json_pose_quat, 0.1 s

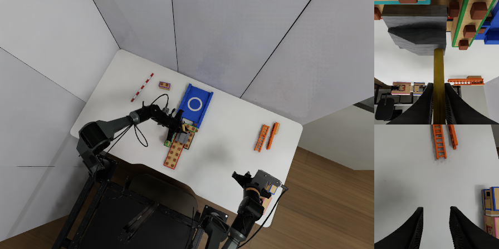R 251 -353 235, 53 -7 -85, -12 -99 0, 28. L 330 -1 133, 5 -70 -71, 100 5 2, 11. Camera 153 -96 1151, 20 10 -97, 42 -91 0
{"right": {"position": [0.251, -0.353, 0.235], "rotation": [0.019, 0.959, -0.058, 0.277], "gripper": 0.028}, "left": {"position": [0.330, -0.001, 0.133], "rotation": [0.281, 0.640, 0.668, -0.256], "gripper": 0.011}}

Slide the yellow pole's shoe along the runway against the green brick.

{"right": {"position": [0.251, -0.352, 0.235], "rotation": [0.018, 0.959, -0.058, 0.277]}, "left": {"position": [0.331, 0.004, 0.122], "rotation": [0.280, 0.637, 0.671, -0.257], "gripper": 0.000}}
